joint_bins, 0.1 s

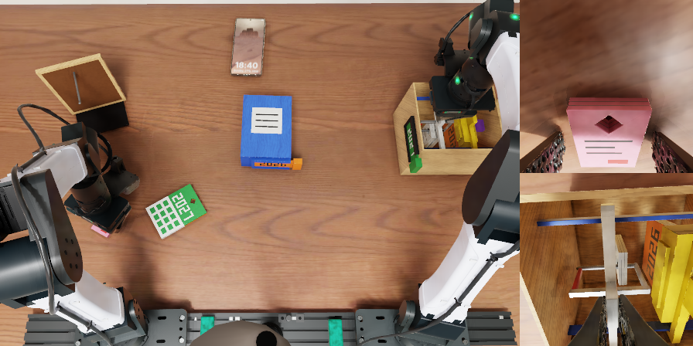R joints -11 116 101 -74 -1 -13, 388 -332 132, 1 0 -100, 1 -100 0, 8. L joints 14 100 47 -45 -7 43, 211 336 15, -19 9 -98, -47 -88 1, 58. Camera 3 20 883, 34 0 -94, 0 -100 0

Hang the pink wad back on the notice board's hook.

128 128 129 128 128 128 0 128 128 128 128 128 128 160
